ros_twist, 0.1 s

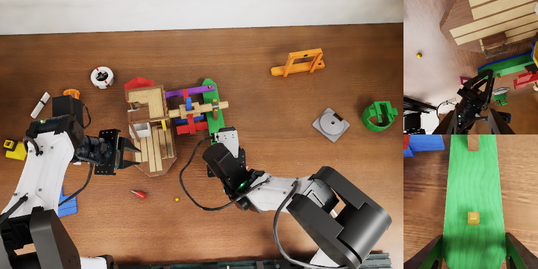R 328 -39 30, 70 9 -71, 12 -99 -1, 47. L 278 178 140, 9 -64 -76, 97 -10 20, 26. Camera 19 32 914, 37 -2 -93, -4 -100 0

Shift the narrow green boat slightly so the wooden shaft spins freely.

right_twist: {linear: {x: 0.000, y: 0.000, z: 0.000}, angular: {x: 0.00, y: 0.00, z: 0.00}}
right_gripper: {position: 0.002}
left_twist: {linear: {x: 0.000, y: 0.000, z: 0.000}, angular: {x: 0.00, y: 0.00, z: 0.00}}
left_gripper: {position: 0.027}
